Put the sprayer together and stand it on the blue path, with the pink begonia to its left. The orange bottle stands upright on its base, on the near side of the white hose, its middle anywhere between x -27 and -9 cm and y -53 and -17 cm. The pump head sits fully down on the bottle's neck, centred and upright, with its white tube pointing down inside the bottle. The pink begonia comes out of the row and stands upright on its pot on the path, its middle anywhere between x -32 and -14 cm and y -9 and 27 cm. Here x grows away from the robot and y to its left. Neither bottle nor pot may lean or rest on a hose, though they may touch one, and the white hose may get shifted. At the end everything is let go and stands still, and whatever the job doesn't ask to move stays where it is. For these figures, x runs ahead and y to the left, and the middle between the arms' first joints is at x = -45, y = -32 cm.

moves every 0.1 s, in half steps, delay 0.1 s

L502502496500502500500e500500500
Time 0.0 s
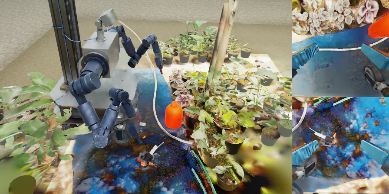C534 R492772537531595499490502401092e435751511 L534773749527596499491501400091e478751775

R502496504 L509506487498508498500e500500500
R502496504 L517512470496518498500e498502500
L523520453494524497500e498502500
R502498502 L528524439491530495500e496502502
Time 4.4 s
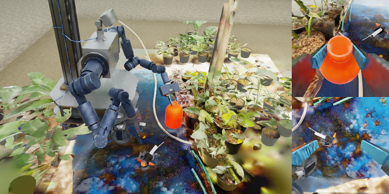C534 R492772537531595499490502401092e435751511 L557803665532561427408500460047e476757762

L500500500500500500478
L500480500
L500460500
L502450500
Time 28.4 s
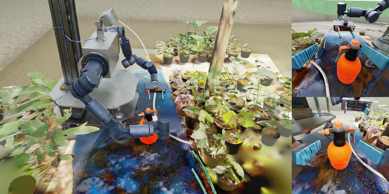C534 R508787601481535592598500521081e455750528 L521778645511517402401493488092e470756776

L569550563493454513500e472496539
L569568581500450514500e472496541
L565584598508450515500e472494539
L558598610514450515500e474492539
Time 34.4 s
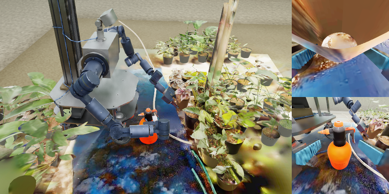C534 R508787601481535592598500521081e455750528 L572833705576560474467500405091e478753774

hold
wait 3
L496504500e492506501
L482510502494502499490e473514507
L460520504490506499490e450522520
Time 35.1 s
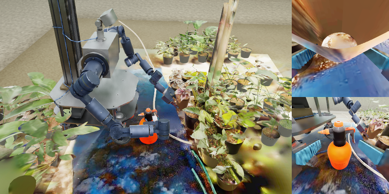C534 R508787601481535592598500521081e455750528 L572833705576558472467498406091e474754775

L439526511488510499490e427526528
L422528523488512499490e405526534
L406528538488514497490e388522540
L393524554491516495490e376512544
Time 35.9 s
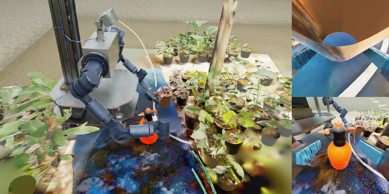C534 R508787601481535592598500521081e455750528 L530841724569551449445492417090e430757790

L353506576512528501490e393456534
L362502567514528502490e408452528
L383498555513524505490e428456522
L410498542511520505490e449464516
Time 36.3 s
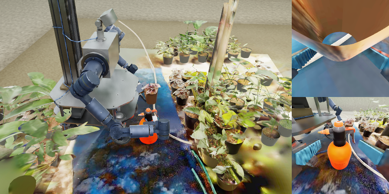C534 R508787601481535592598500521081e455750528 L502841739558557441429498429089e411749796

L444498524506512503490e471478509
L479500508e490492503
L496500502
hold
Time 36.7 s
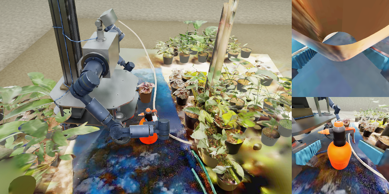C534 R508787601481535592598500521081e455750528 L495841742554559440426499433089e406746797

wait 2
L500520502e502514482
L500554504e511538457
L502554496e517540452
L503524492e509520475
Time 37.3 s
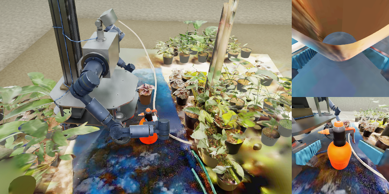C534 R508787601481535592598500521081e455750528 L495849742553560440426499433089e407749793

L504504496
hold
hold
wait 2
L500500500500500500514
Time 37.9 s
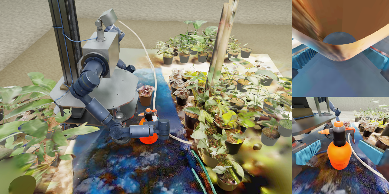C534 R508787601481535592598500521081e455750528 L495850742554559440426499433089e408751790

hold
hold
hold
hold
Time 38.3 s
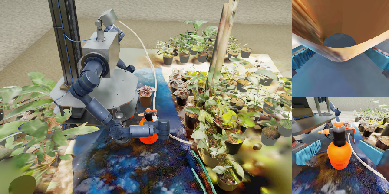C534 R508787601481535592598500521081e455750528 L495849742554559440426499433094e408751790

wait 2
L494502505
L491504509
L488498515
L484494520
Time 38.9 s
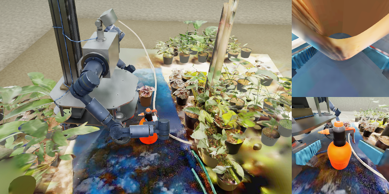C534 R508787601481535592598500521081e455750528 L494849744554559440426500433093e407750791

L486496516
L468470536
L448446558
L437440567
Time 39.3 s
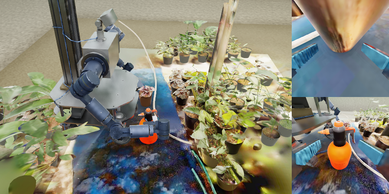C534 R508787601481535592598500521081e455750528 L488843751554559440426500433093e401745793

L437438565
L462466536
L487492509
hold
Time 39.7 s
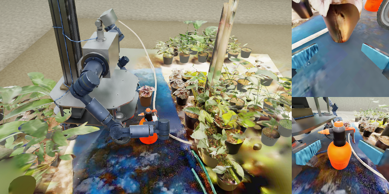C534 R508787601481535592598500521081e455750528 L479835760554559440426500433093e393737796

hold
hold
hold
hold
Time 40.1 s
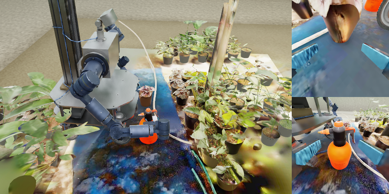C534 R508787601481535592598500521081e455750528 L479835760554559440426500433093e393737796

hold
hold
hold
hold
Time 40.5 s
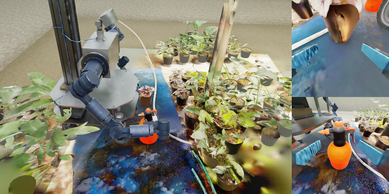C534 R508787601481535592598500521081e455750528 L479835760554559440426500433093e393737796

hold
hold
hold
hold
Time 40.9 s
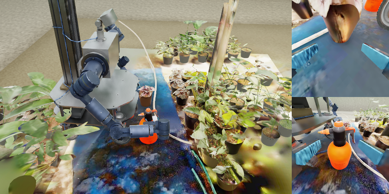C534 R508787601481535592598500521081e455750528 L479835760554559440426500433093e393737796

done
